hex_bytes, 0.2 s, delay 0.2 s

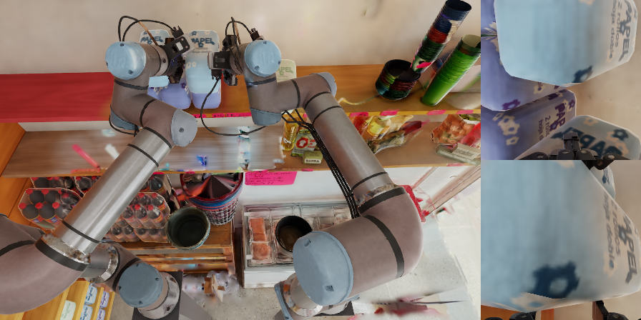R -59 531 751, -35 56 75, 0 -80 60, 53. L -188 520 739, 21 57 79, -1 -81 58, 0. Camera 1096, -1 82 57, 100 1 0

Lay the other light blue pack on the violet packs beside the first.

7D38218898077F57FF66A82B81888C800800800FFF
